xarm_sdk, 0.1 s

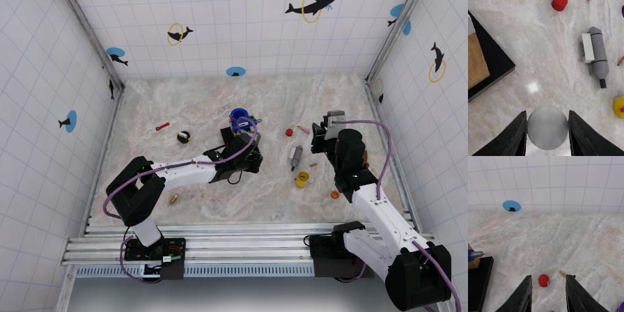R 333 -236 226, 94 19 -28, 18 -98 -9, 26. L 293 -41 99, 50 -50 -71, -42 -85 31, 31. Camera -174 2 945, 49 4 -87, 0 -100 -4
right.set_servo_cartesian([333.1, -235.5, 225.6, -162.7, -73.2, -6.4])
right.set_gripper_position(237)
left.set_servo_cartesian([292.6, -41.3, 98.6, 156.4, -39.6, -10.5])
left.set_gripper_position(286)

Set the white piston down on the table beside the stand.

right.set_servo_cartesian([321.2, -158.3, 210.8, -130.7, -72.1, -23.6])
right.set_gripper_position(233)
left.set_servo_cartesian([262.0, 13.8, 110.8, 133.6, -23.0, 8.6])
left.set_gripper_position(227)
